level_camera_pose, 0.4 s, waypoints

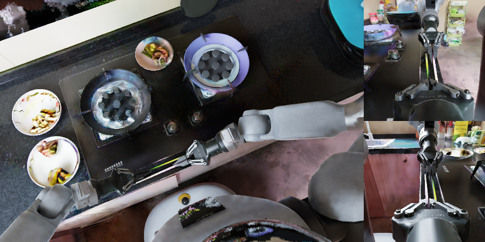R -22 942 123, -84 41 -35, -38 0 93, 5. L -112 941 102, 84 41 36, 39 0 -92, 4. Camera 952, 0 96 28, 100 0 0
R495736281416541465462500593005 L472735276584541536539500408004

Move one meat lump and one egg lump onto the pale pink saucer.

R495736282416542466463500593000 L471736276583542536540500408000
